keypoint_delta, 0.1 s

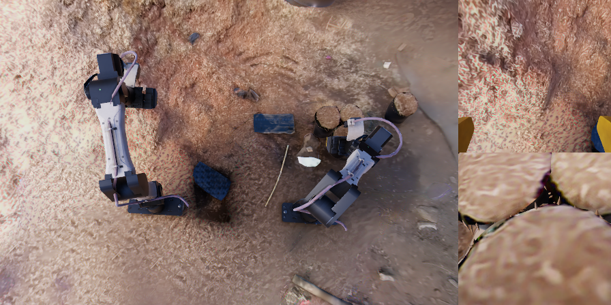R 415 1121 496, -8 76 65, 100 6 6, 79. L -296 919 553, 4 89 46, 100 -1 -7, 94. Camera 1227, 0 93 37, 100 0 0

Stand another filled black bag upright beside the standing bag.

R503486499514496510502487510 L500500500500500500500500500
